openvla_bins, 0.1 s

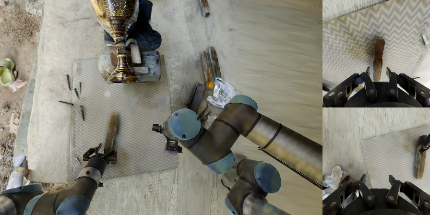R 25 105 652, -12 21 97, -99 -14 -9, 78. L -263 189 702, -2 -37 93, -99 -14 -8, 56. Camera 820, 11 -21 -97

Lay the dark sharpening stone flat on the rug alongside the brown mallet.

128 128 128 128 128 128 226 129 127 122 128 128 128 163
